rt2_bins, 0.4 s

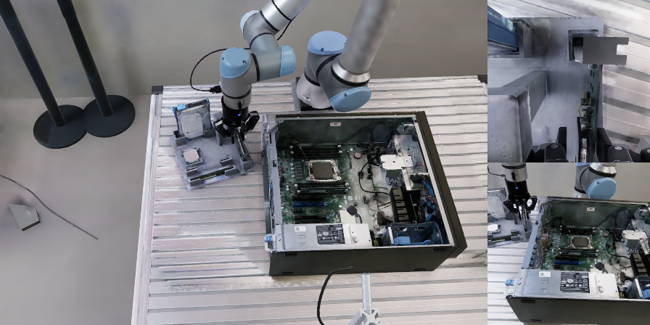R 215 -288 68, 3 2 -100, -25 97 1, 29. Camera 1026 -316 1158, -55 3 -83, 6 100 0

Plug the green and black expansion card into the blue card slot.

0 128 128 128 128 128 128 188
